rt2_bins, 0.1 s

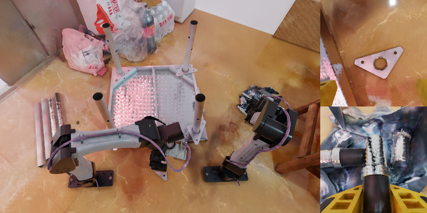R 334 -558 40, 60 -51 -61, -66 -75 -2, 26. L 62 -27 153, -6 -24 -97, -98 22 0, 93. Camera -145 4 900, 51 -2 -86, -4 -100 0

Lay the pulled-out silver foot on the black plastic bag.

0 128 128 128 128 128 128 255 127 129 122 135 124 116 1
